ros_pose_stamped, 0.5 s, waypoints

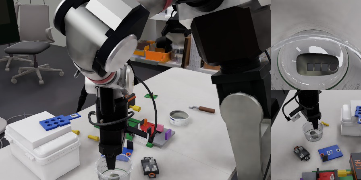R 218 -145 384, -10 91 -40, 99 7 -8, 86. L 142 323 98, 0 0 -100, -53 85 0, 65. Camera -308 795 590, 56 -73 -39, -79 -61 0
right_pose: {position: {x: 0.2183, y: -0.1449, z: 0.3836}, orientation: {x: -0.586, y: -0.597, z: -0.348, w: 0.423}}
right_gripper: {position: 0.0864}
left_pose: {position: {x: 0.1417, y: 0.3226, z: 0.0980}, orientation: {x: -0.278, y: 0.961, z: 0.000, w: 0.001}}
left_gripper: {position: 0.0648}

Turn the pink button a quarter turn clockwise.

right_pose: {position: {x: 0.1927, y: -0.0246, z: 0.2322}, orientation: {x: -0.445, y: -0.798, z: -0.221, w: 0.342}}
left_pose: {position: {x: 0.1417, y: 0.3226, z: 0.0981}, orientation: {x: -0.279, y: 0.960, z: 0.000, w: 0.000}}
left_gripper: {position: 0.0645}
